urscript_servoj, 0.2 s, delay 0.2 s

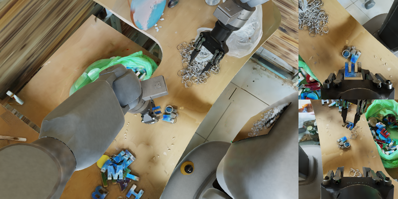R joints -95 -28 40 126 60 -15 -30, 316 -168 129, 6 48 -88, 99 -12 0, 46. L joints 124 66 -72 -110 -50 13 37, 328 15 76, -15 -25 -96, -80 60 -3, 40. Camera 173 226 949, 21 -25 -94, -76 -65 0
servoj([-1.6547, -0.4905, 0.6945, 2.1947, 1.0433, -0.2608, -0.5150]) # right
rq_move(143) # right
servoj([2.1565, 1.1588, -1.2494, -1.9271, -0.8734, 0.2279, 0.6487]) # left
rq_move(157) # left

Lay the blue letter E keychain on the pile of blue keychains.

rq_move(140) # right
servoj([2.1233, 1.0334, -1.2809, -2.0891, -1.1827, 0.5895, 0.4078]) # left
rq_move(255) # left
